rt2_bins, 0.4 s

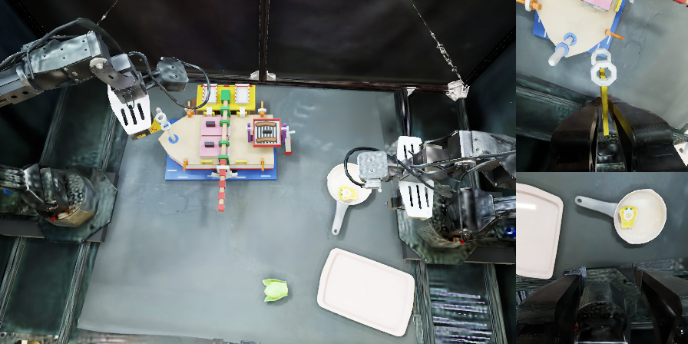R 13 -276 233, 1 16 -99, 100 0 1, 47. L 118 236 269, 0 -4 -100, -90 -43 2, 4. Camera -208 -18 899, 35 2 -94, 6 -100 0

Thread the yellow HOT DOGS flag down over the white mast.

0 128 128 128 128 128 128 63 146 140 131 130 128 128 255
